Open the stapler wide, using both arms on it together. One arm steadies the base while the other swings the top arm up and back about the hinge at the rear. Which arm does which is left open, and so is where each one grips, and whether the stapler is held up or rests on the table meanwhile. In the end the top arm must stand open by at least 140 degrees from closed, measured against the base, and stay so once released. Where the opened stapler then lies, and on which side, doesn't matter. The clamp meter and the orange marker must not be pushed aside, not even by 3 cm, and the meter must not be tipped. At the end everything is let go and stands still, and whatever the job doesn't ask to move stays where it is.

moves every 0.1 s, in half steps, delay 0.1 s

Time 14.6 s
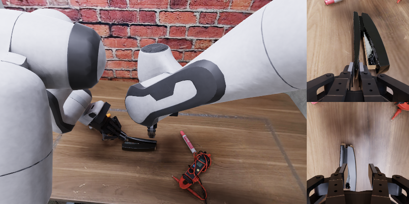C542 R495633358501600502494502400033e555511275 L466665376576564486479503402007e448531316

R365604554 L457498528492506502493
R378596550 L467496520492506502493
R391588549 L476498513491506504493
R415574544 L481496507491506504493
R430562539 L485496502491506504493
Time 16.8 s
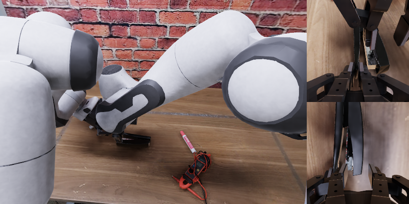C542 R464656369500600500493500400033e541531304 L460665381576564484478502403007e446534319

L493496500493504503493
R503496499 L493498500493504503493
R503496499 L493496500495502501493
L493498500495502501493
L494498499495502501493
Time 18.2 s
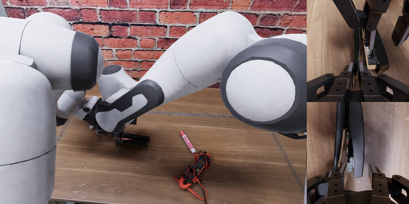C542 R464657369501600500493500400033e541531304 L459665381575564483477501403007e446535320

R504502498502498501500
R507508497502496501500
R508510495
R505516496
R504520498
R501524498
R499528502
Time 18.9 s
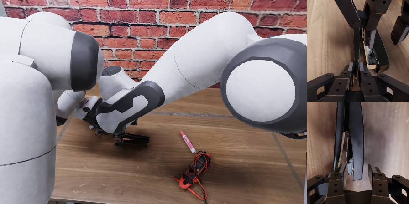C542 R465657369502600500494500400033e541531305 L459665381575564482477500403007e446535320

R495532501
R492536502
R492538502
R490540501
R490534501
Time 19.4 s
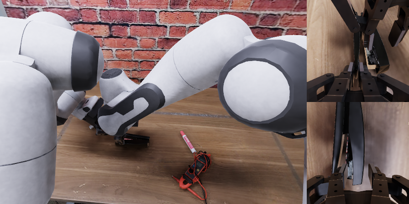C542 R466660369502600500495500400033e540532305 L459665381575564482476500403007e446535320

R490526501
R489520503
R491516504
R491516504
R491516504
R491516504
R491516504
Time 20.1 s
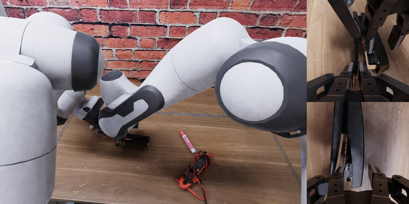C542 R466662368502600500495500400033e540533306 L459665381575564482476500403007e447535320

R492516502
R496514500
R498508499
hold
hold
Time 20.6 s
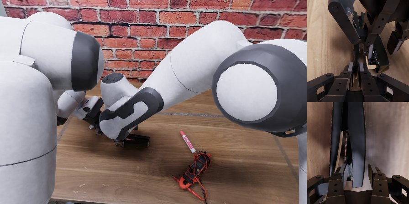C542 R465664369501600500495500400033e540534307 L459665381575564482476500403007e447535320

hold
R500500500500498500467
R498500499500498500467
R498500499500498500468
R501502498498500499479
R501502498498500499479
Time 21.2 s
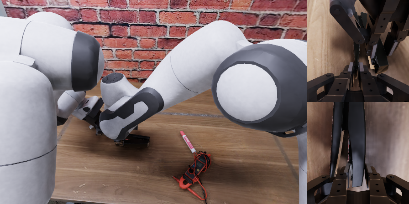C542 R465664369500600501495501400021e540534307 L459665381574564482476500403007e446535320

R501502498498500499479
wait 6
R501492498 L500490500
R501484498 L500484500
R501474498 L500476500
R501464498 L500468500
R502458489497492501490 L501462498
R501454479497484501490 L500460496
R504460463497470501490 L500468493
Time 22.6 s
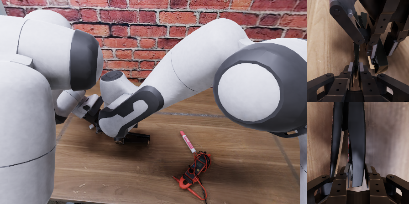C542 R465661370501600501496501400021e540533306 L459663381574564482477500403007e446534319

R505470449496458502490 L501476491
R512478430496444502490 L504486493
R516482416496434502490 L505490499
R523484408498426503490 L505490503
R529484413501426503490 L507492504
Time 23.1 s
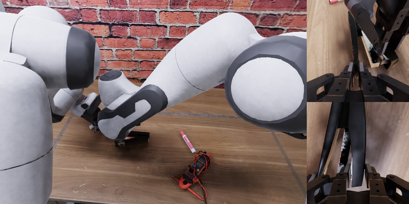C542 R466659363502600499523499403021e542530303 L458661380574564482477499403007e446532317

R538486425502426504490 L507492504
R544486431502426504490 L505492503
R550486437502426504490 L506494501
R554488442502426504490 L504496500
R560488447502426504490 L504496500
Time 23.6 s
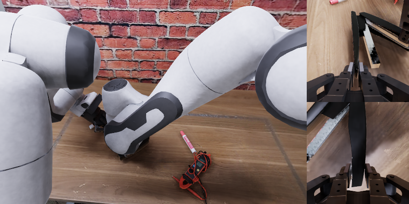C542 R472658351501600499564498423021e547524298 L458660381575564482476500403007e446532317

R562488451502426504490 L504498500
R568486457505426503490 L504498500
R569486462505426503490 L503500499
R572484469505426503490 L504500498
R574484475505426503490 L504502498
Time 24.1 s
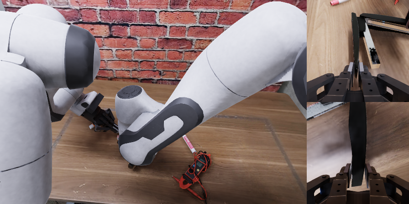C542 R482659344501600498591498459021e553519294 L459659381575564482476501403007e446531317

R574482482505426503490 L502504497
R576482487505426503490 L502504497
R573482495505428503490 L503506495
R572482501505428503490 L501508494
R570482507505430503490 L501508494
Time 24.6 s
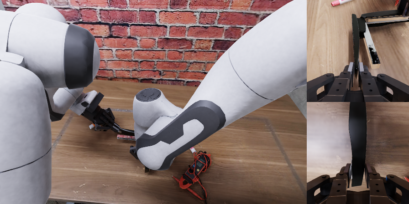C542 R496659342501600498600499505021e558516289 L459659381575564482477501403007e446531316

R567482513505430503490 L501508494
R565482520505430503490 L501508494
R562484526505428503490 L501510494
R558484532505428503490 L501510494
R554484538507430504490 L501510494
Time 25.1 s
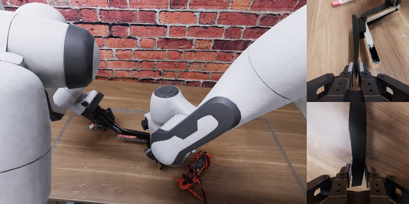C542 R508659345501600497588500548021e563514287 L459658381575564482477500403007e446531316

R549484543507430504490 L500510496
R544486547505428503490 L500510496
R536490550505436503490 L500512496
R527496549505442503490 L499516497
R516508540503456502490 L498526499
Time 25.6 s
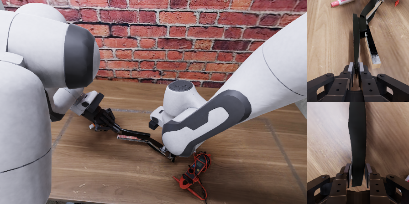C542 R517658353501600499559500580021e566514288 L459659381575564482477500403007e446531316

R506520532501468503490 L497534498
R501530522501480503490 L497542501
R497534517500488504490 L496550502
R494530513500492504490 L497546505
R491524511501496505490 L496542507
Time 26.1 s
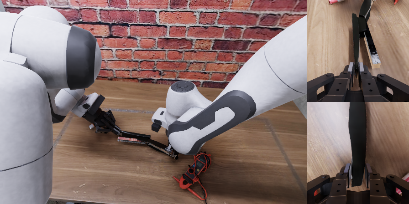C542 R520661356502600499546500589021e569517292 L460662380574564481477498403007e446532317

R490514513 L497532510
R489504514 L496524511
R489500514 L496520514
R489500514 L496520514
R490500513 L497520512
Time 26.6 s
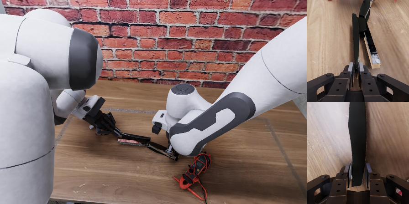C542 R520664356501600499544500590021e570518295 L459664379574564481477498403007e446533318

R490500513 L497520512
R490500513 L497520512
R490500513 L497518512
R490500513 L497518512
R491500511 L497518510
R489502510 L497516510
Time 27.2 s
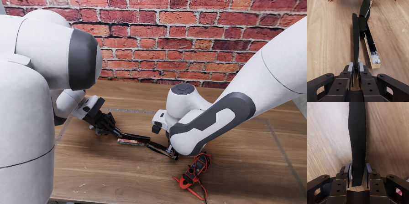C542 R520664356501600499544500590021e570518295 L459664380575564482477499403007e446534319

R490502508 L498516508
R491502506 L499516506
R491502506 L499516506
R491502506 L499516506
R491502506501502503524 L499516506500502500521
R491502506501502503524 L499516506500502500521
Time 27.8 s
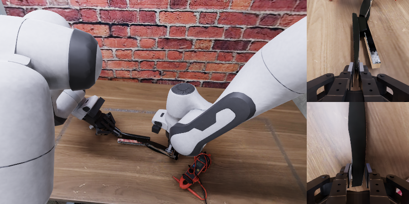C542 R520663357501600500544500590021e570518295 L459664380575564482477500403007e446534319

R491502506501500503524 L499516506500502500521
R496504502499500502516 L496514507500500500509
R504504498 L492510509
R506504494 L492508509
R508502495 L492504509
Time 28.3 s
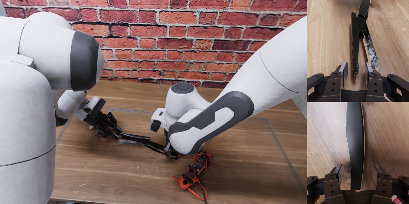C542 R518664358499600500545500589045e571519296 L460666379575564481476499403028e446535320

R508502495 L494504510
R508500495 L494502510
R508502495 L494502510
R508502495 L492504509
R508502495 L493504508
R508502495 L493504508
R508502495 L493504508
R506490494 L484494511
R506480494 L474486512
R506458494 L457468516
R506438494 L446450516
R513422494 L439436512
R520416494500498493500 L437428508
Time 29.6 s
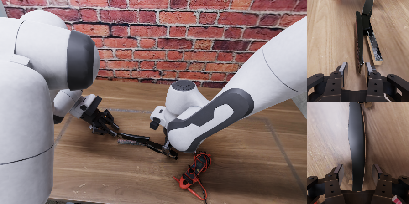C542 R516660358496600500546502589045e571518294 L455663383575564483477501403028e444534320

R523424488501498491500 L447430503
R525436485502496489500 L457436497495502504500
R525454482501496491500 L471450494493502503500
R524470479499498490500 L482464491492502505500
R525484478498498492500 L487476490492502505500
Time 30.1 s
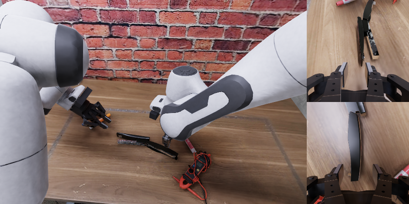C542 R516649360497600501545500589045e567513284 L447654385576563484477503403028e441532317

R523492477497498493500 L490482489492502505500
R522494476496498495500 L491484488492502505500
R521494477 L491486488492500505500
R521494477 L491486488492500505500
R518494478499498495500 L491486488493500503500
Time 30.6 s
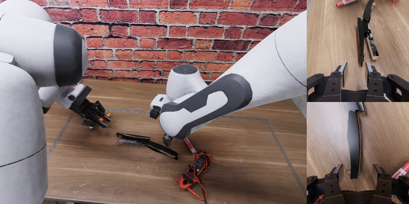C542 R516648360497600501545500589045e566512283 L447653385576563484477503403028e440532317

R518494478499498495500 L491486488493500503500
R518494478499498495500 L491486488493500503500
R518494478 L491486488493500503500
R520494479 L491486488493500503500
R519492484499500495500 L491486488493500503500
R516492489 L492486490495502504500
R511492493 L494486494
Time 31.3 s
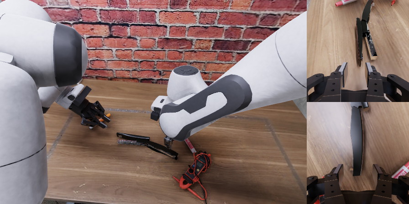C542 R517648358498600500544501590045e566512281 L447653384575563483477501403028e440531317

R509494496 L498490496
R508494495 L499496497
R507494497 L500500496
R507494497 L500500496
R507494497 L500500496
R507494497 L500500496
R507494497 L500500496
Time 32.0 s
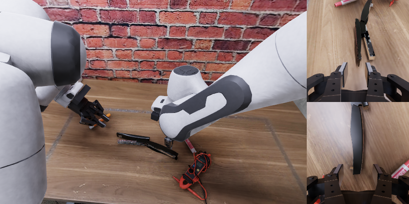C542 R518648358499600500545501589045e565511280 L446651384575564482476501403028e440531316

R508494498
R505496499
R504498498
hold
hold
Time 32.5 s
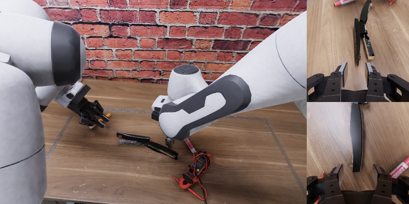C542 R519647357500600500545500590045e564511279 L446651384575564482476500403028e440531316

hold
hold
hold
hold
hold
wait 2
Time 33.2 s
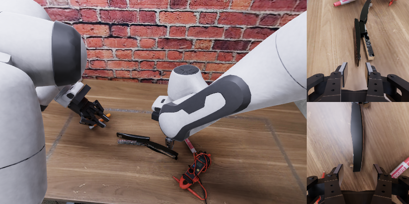C542 R519647357500600500545500590045e564511279 L446651384574564481476500403028e441531316

hold
hold
hold
hold
hold
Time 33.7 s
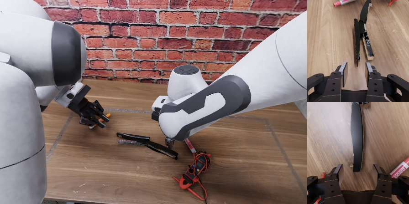C542 R519647357500600500545500590045e564511279 L446651384574564481476500403028e441530316

hold
hold
hold
hold
hold
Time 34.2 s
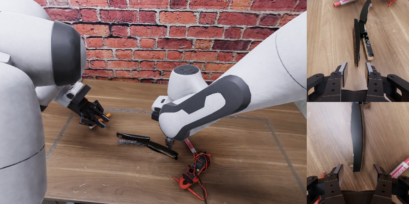C542 R519647357500600500545500590045e564511279 L446651384574564481476500403028e441530316

done
